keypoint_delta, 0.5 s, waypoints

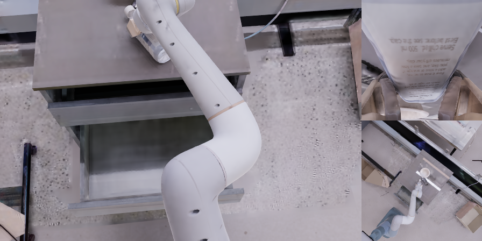R -112 887 700, -29 86 41, -82 0 -58, 62. Camera 1708, 0 91 41, 100 0 0

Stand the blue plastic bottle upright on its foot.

R502485481483481513513487541
